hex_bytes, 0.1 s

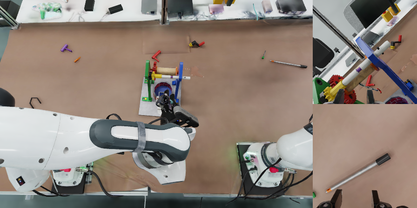R 932 754 597, -20 98 1, 65 14 -74, 42. L 40 628 259, 3 30 95, 71 66 -23, 31. Camera 930, -3 94 33, 100 3 0

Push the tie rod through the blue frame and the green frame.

7E17E58127F38208E780D800800800800800800A5A
